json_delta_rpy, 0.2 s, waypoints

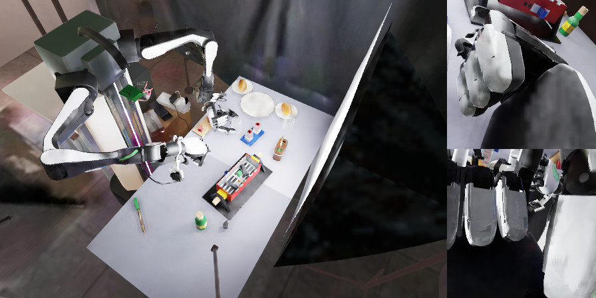R 370 -77 151, -36 21 -91, -53 -85 2, 21, tips 33 93 71, 35 46 76, 22 74 4, 40 70 -7, 51 71 -24. L 393 267 51, 75 24 -61, 30 -95 0, 72, tips 31 -116 86, 33 -18 89, 20 -70 21, 33 -71 6, 48 -69 -7. Camera 799 -554 1161, -28 49 -83, 87 50 0

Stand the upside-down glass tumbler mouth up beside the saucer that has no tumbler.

{"right": {"grip": 0.27, "thumb": {"thumb_x": 0.1, "thumb_y": -0.8, "thumb_z": -0.2}, "index": {"index_x": 0.0, "index_y": 0.3, "index_z": -0.1}}, "left": {"position": {"x": 4.6, "y": 1.2, "z": -4.8}, "rotation": {"roll": 0.1, "pitch": 0.1, "yaw": 0.0}, "grip": 0.78, "thumb": {"thumb_x": 0.2, "thumb_y": 0.6, "thumb_z": 0.0}, "index": {"index_x": 0.2, "index_y": -0.7, "index_z": -0.1}}}
